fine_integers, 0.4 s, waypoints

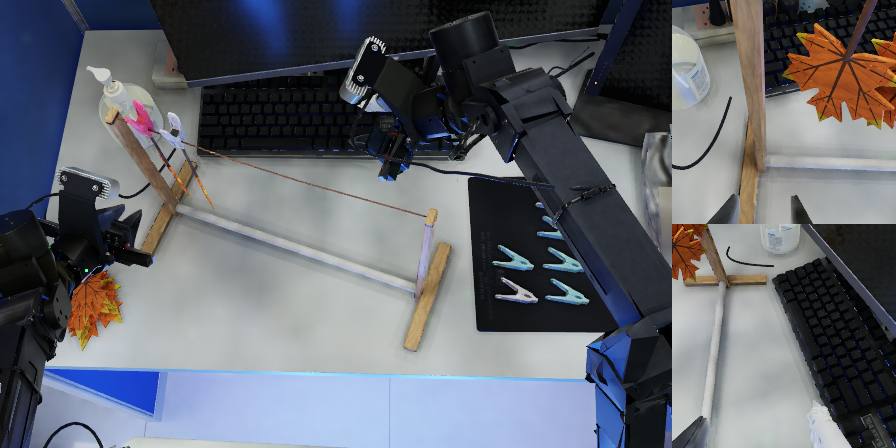R 437 10 256, 23 73 -65, 95 -32 -2, 49. L 352 330 163, 79 -26 -56, -28 -96 5, 24. Camera 7 -19 987, 38 8 -92, 5 -100 -6
43713,1040,25590,-20100,-14265,-9097,4918,35179,32982,16289,26033,-3448,13738,2393

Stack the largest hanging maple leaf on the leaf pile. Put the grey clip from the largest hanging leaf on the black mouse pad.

40381,13819,31388,-16811,-12030,-12444,5036,35480,28146,22402,20347,-5760,17330,2448
